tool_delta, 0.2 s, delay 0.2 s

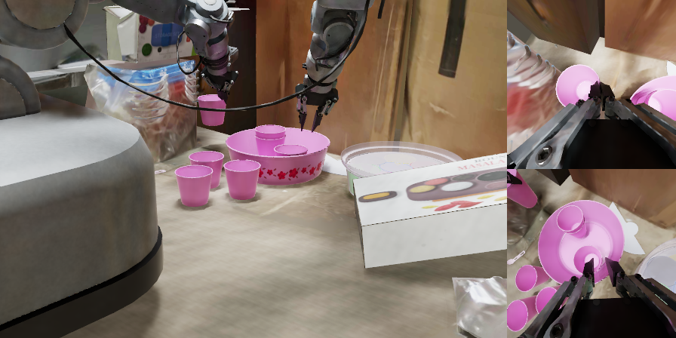R 123 322 1214, -11 86 50, 99 12 1, 23. L -74 307 1426, 9 78 62, 93 15 -32, 2. Camera 451, 0 33 94, 100 0 0

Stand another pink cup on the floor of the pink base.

R479467484492503516501 L504525446489503512498
